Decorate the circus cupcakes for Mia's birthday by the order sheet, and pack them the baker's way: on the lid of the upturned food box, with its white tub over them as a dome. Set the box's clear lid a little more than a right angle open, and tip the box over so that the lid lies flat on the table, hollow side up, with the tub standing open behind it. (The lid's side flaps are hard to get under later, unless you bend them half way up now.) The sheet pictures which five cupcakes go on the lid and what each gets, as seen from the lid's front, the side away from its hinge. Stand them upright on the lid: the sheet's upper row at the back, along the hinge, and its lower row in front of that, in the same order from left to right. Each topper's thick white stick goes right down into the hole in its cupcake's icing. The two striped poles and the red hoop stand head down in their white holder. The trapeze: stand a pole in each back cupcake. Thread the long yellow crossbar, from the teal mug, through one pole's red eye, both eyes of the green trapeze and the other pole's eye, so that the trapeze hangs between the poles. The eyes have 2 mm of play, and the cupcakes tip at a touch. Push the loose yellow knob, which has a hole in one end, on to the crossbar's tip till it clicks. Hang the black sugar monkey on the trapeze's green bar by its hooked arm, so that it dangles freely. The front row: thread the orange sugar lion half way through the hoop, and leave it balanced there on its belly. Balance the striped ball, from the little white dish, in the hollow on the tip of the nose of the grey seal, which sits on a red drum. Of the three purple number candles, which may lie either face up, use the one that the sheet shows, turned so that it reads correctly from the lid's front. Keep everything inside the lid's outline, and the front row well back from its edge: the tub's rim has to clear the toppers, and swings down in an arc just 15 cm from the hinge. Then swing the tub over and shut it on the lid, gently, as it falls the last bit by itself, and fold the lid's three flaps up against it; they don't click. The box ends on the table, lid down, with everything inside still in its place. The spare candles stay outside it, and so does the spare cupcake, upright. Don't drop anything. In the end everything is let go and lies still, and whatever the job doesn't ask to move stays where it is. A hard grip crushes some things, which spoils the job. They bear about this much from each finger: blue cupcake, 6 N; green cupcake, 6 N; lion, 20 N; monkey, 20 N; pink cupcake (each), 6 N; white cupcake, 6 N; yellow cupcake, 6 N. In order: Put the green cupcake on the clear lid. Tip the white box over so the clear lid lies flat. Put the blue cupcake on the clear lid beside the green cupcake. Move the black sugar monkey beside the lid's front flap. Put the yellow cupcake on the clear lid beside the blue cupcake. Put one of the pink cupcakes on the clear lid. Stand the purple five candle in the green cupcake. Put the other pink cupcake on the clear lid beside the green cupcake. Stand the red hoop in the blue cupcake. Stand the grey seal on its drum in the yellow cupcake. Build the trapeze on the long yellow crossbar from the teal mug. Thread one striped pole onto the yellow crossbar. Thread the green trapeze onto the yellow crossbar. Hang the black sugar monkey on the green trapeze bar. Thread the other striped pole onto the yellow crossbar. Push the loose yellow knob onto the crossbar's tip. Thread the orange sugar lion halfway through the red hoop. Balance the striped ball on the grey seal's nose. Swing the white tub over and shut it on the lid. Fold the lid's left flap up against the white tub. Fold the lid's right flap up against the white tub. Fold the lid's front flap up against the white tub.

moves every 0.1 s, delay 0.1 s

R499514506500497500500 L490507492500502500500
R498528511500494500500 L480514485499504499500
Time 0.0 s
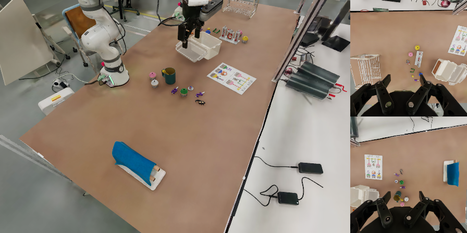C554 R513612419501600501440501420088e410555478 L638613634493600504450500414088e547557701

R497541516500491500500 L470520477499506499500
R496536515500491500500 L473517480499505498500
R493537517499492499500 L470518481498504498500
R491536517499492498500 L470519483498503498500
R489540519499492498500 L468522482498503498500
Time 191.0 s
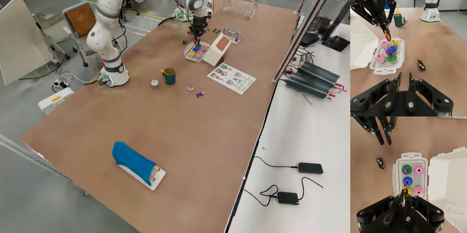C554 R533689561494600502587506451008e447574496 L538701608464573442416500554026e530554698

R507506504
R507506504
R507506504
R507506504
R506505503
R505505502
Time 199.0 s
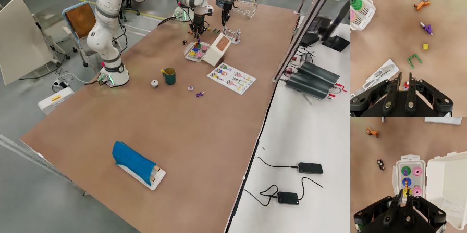C554 R535685562496600501587504451017e447574496 L600702642492599490483508598026e540554703

L522507498502509495500
L519507497502509496500
L517507497502509496500
L517506497502509496500
L516506497502508496500
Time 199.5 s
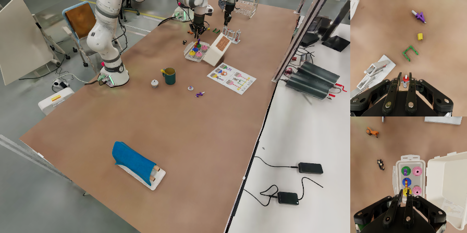C554 R535685562496600501587504451017e447574496 L606704645495600496494504600026e544556702

L516506497502508496500
L515506496501507496500
L514506495501506496500
L512505494500505497500
L509503492499503497500
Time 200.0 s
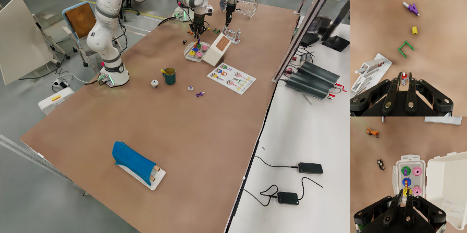C554 R535685562496600501587504451017e447574496 L609705647498600501502499600026e546556701

L508502491499502498500
L507502491498502498500
L506502491
L506502491
L505502492
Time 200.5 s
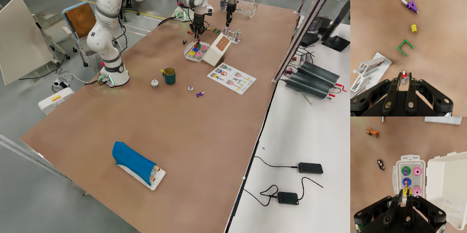C554 R535685562496600501587504451017e447574496 L611705646499600501503499600026e547557700

L503502494
L501501496
hold
hold
hold
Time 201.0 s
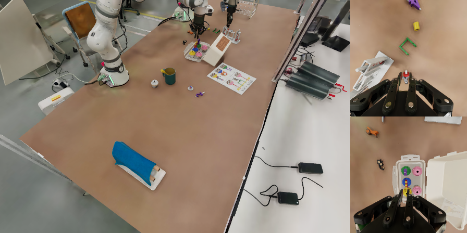C554 R535685562496600501587504451017e447574496 L612706644500600500504500600026e548557699

hold
hold
hold
hold
hold
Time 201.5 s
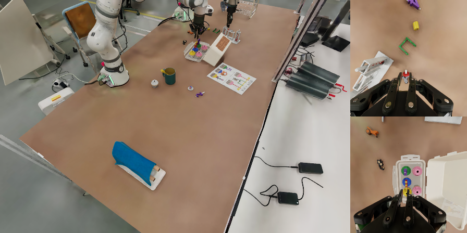C554 R535685562496600501587504451017e447574496 L612706645500600500505500600026e548557699

hold
L499508500
L499515500500499500500
L498520500
L498521500
L498520501
L498518501
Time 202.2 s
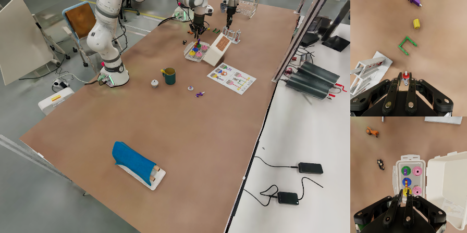C554 R535685562496600501587504451017e447574496 L612710644500600499505501600026e551559698

L499515500
L499514500
L499513500
L500512500
L500512499501497500500
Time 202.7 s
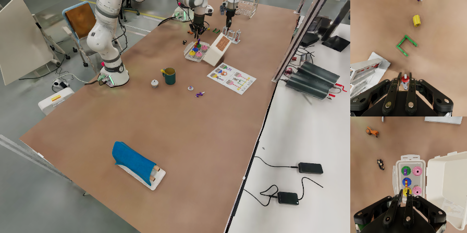C554 R535685562496600501587504451017e447574496 L611714645500600499506501600026e554560696

L500509499501497500500
L500506499501497500500
L501504498500497499500
L501503498500497499500
L501503498500497499500
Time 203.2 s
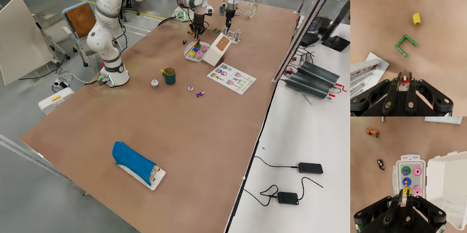C554 R535685562496600501587504451017e447574496 L611716645500600499506501600026e555561695

L500503499501497500500
L500503499
L500502499
hold
hold
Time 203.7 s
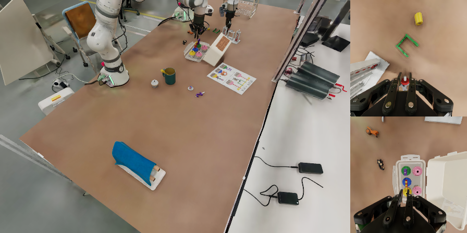C554 R535685562496600501587504451017e447574496 L611717645500600500503500600026e555562695

hold
hold
hold
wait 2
R503486497506503501500 L499500501500500500475
R506472493512507501500 L499500501500500500475
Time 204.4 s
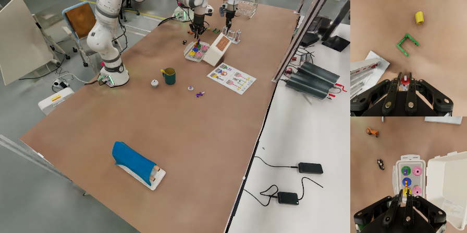C554 R535685562496600501587504451017e446574496 L611717644500600500503500600024e556562695

R507465490514508502500 L499500501500500500479
R509458484516507502500 L499500501500500500489
R507456482516506502500 L499500501500500500493
R505456482516506503500 L499500501500500500493
R501467487512504502500 L499500501500500500493
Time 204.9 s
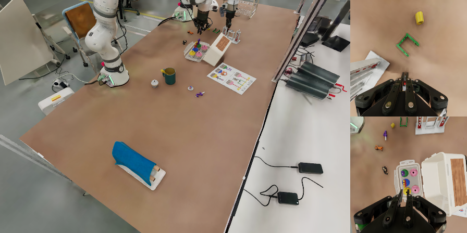C554 R540672558496598518581514443017e443570491 L612717644500600500503500600007e556562695

R500468486512504503500
R499466486512504504500
R501461483514504505500
R501466484512503505500
R506457480515504506513 L499488501
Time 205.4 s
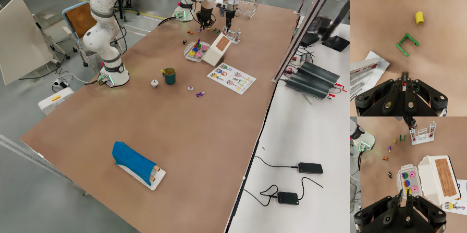C554 R544660552496594533575525438017e438567485 L611717644500600500503500600007e555562695

R511449479520506507513 L499476501
R514445479524508508511 L497456498
R516445478526508509500 L494438495
R513459487524507509500 L490431491
R510471497522505508500 L487432488
